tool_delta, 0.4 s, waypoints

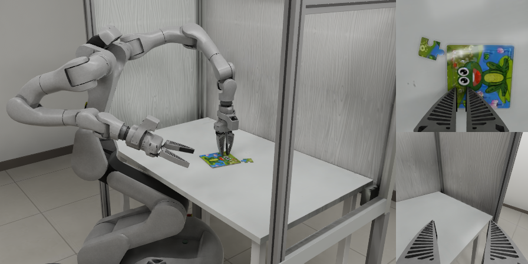R -33 627 1446, 93 34 -12, -12 -1 -99, 119. L 129 798 1896, -1 100 2, -91 0 -40, 21. Camera 814, 0 34 94, 100 0 0

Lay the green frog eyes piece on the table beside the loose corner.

L498499502499500500486
